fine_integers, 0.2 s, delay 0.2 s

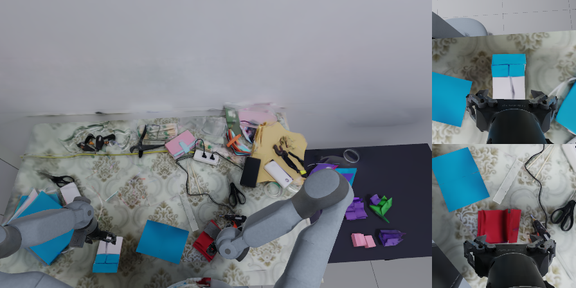R 262 -64 148, 23 12 -97, 75 -65 9, 101. L 256 430 127, -21 2 -98, 7 100 0, 100. Camera 79 -47 1321, 48 -2 -88, -4 -100 0
26201,-6363,14800,-28162,-12996,-4011,10142,25601,43023,12744,-1099,-29288,-109,9999

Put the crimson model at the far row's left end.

24820,-2929,14963,-27959,-13186,-3995,10148,25585,42984,12697,-1075,-29290,-88,10146
